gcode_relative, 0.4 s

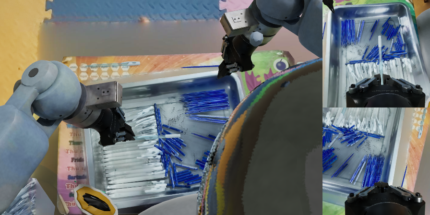R 484 -78 84, -9 29 -95, 95 30 0, 2. L 343 128 99, -1 -41 -91, -100 4 0, 7. Camera 5 84 1130, 36 -2 -93, -6 -100 0

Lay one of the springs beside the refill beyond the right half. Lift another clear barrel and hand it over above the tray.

T1 G91 G1 X50.1 Y-33.6 Z-14.8 A-0.3 B-0.1 C-15.0 S0.0
T2 G91 G1 X56.6 Y-37.4 Z7.0 A0.3 B0.1 C1.3 S0.0
